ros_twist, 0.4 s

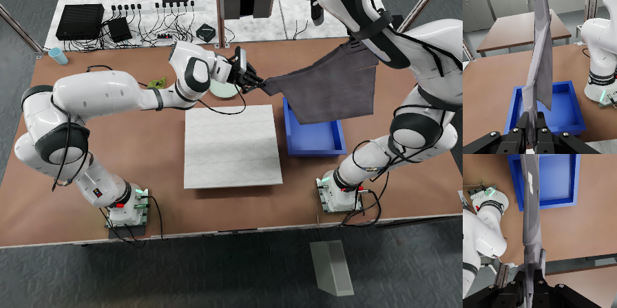R 255 -370 677, -3 -49 -87, 99 -14 4, 12. L 305 -129 446, -1 -86 -51, -99 8 -13, 13. Camera -286 29 1193, 38 -2 -93, -7 -100 0

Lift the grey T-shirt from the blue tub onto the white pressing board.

right_twist: {linear: {x: -0.054, y: 0.054, z: -0.007}, angular: {x: 0.17, y: 0.04, z: 0.00}}
right_gripper: {position: 0.000}
left_twist: {linear: {x: -0.063, y: 0.088, z: 0.039}, angular: {x: 0.17, y: 0.01, z: 0.03}}
left_gripper: {position: 0.000}
